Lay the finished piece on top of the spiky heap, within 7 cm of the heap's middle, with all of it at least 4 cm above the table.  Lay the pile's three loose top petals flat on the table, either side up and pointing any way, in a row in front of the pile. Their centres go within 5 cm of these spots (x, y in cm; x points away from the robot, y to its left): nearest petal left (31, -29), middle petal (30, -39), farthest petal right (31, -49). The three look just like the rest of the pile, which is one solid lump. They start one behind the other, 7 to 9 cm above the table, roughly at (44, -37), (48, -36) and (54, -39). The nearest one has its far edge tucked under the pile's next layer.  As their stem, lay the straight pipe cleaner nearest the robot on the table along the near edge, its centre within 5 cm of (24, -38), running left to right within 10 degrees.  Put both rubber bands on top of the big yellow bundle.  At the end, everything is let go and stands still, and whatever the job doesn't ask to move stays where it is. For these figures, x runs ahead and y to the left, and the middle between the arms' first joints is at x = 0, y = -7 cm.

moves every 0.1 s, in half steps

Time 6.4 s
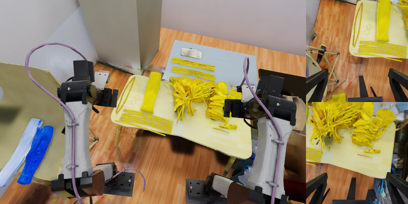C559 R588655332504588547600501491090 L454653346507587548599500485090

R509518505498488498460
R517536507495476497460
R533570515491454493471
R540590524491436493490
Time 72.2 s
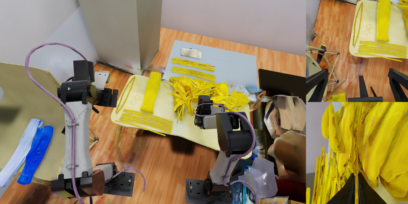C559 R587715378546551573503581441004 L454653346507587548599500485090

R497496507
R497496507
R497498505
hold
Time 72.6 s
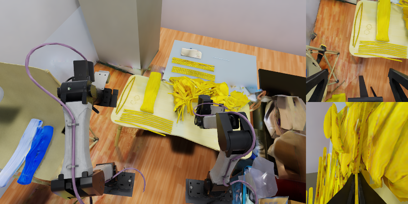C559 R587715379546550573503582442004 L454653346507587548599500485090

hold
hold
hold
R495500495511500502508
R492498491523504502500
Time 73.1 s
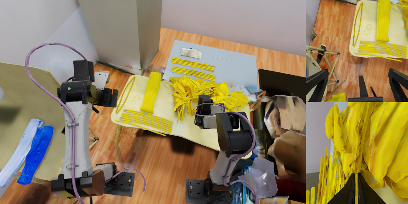C559 R587714379546548575503583445003 L454653346507587548599500485090

R490498485531506503500
R489504482533508503508
R493506483531510503500
R497512482527512504500
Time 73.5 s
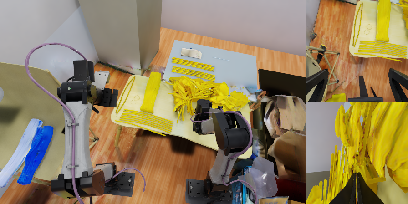C559 R585711378546536581501591459001 L454653346507587548599500485090

R501512484521510503508
R501512484515508504500
R504516485507506503500
R502522486502506502500
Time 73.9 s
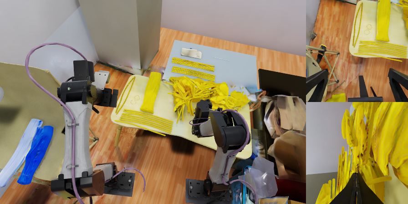C559 R585709378548528583499595469000 L454653346507587548599500485090

R502530486
R499534484494504501500
R501532484492502501500
R500518490
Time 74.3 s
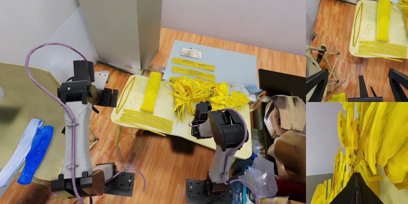C559 R585712376549529582498595468000 L454653346507587548599500485090

R501508496
R500506498
R500504500
hold
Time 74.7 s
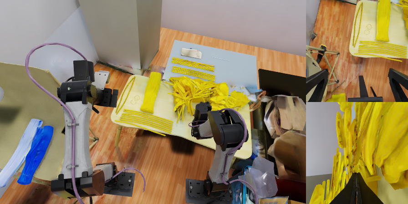C559 R585713376549529582498595467000 L454653346507587548599500485090

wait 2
R506500501494508503514
R515500504491516508510
R517496505491522509500
R518486509493522509500
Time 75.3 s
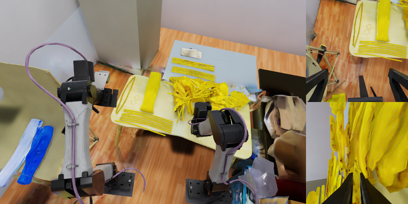C559 R586715376553534578494593464010 L454653346507587548599500485090

R517484505495520507500
R516482501495516507500
R512482500497512505500
R510482498498508502500
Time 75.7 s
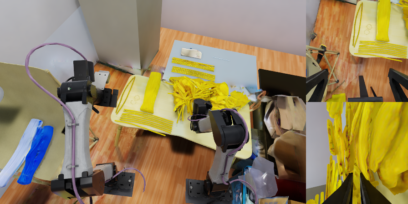C559 R587715377557538573488592462010 L454653346507587548599500485090

R510482498500506500500
R510480498
R510480498
R508482499
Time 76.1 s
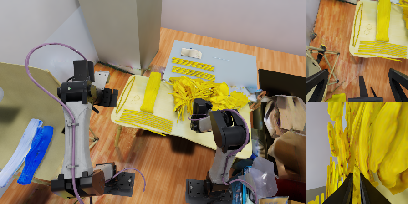C559 R588714376558539572488591461010 L454653346507587548599500485090

R503484504
R501488506
R499490506
R499492504
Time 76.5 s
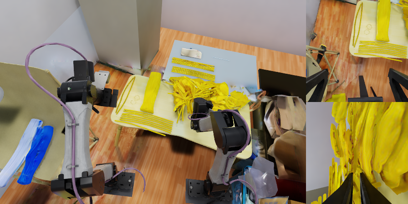C559 R588713376559538571488591461010 L454653346507587548599500485090

R499494504
R499496504
R499498504
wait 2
R503502506
R506506511
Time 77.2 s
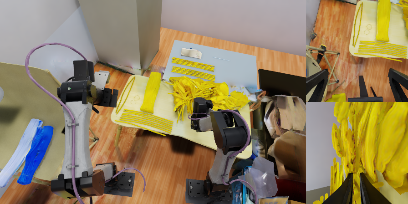C559 R588712377559538572487592462010 L454653346507587548599500485090

R508508513
R508514511
R505518507
R503520506
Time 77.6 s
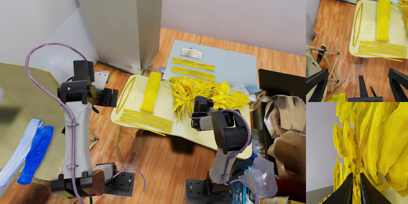C559 R589711378558537572487592464010 L454653346507587548599500485090

R503520504
R505518503
R504518501
R504518501
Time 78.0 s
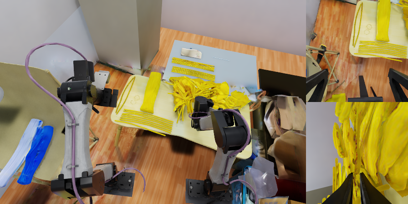C559 R589712378558537572487592464010 L454653346507587548599500485090

R504516501
R500512500
R496508499
R496506499
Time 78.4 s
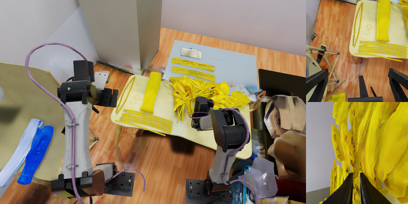C559 R590713379559537572487592463010 L454653346507587548599500485090

R496506499
R496506499
R496506499
R498504498
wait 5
R500502498498500500495
R500502498498500500495
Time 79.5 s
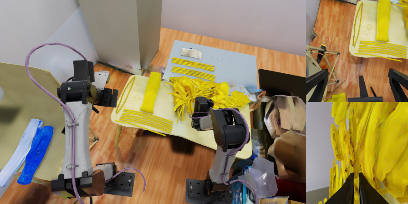C559 R590713379559537572487592463007 L454653346507587548599500485090

R500502498498500500495
R500502498498500500495
R500502498498500500495
R500502498498500500509
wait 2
